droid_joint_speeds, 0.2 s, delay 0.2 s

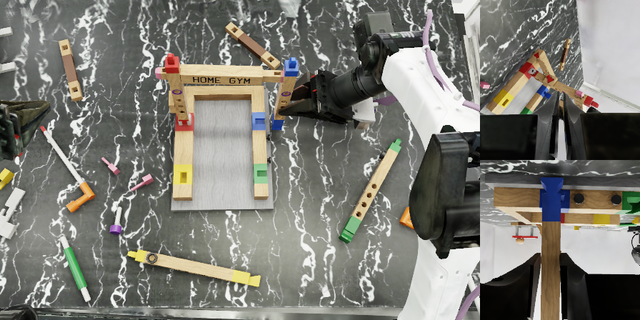R joints 8 129 103 -60 -39 96, 428 -113 102, -3 63 -78, -100 -6 -1, 20. L joints 5 60 55 -30 10 -80, 329 269 256, 81 -10 -57, 56 -13 82, 0. Camera 61 -27 803, 34 0 -94, 4 -100 2

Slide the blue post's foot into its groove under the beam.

[0.07, -0.04, 0.02, 0.00, 0.00, 0.09, 0.92, 0.00, 0.00, 0.00, 0.00, 0.00, 0.00, 1.00]
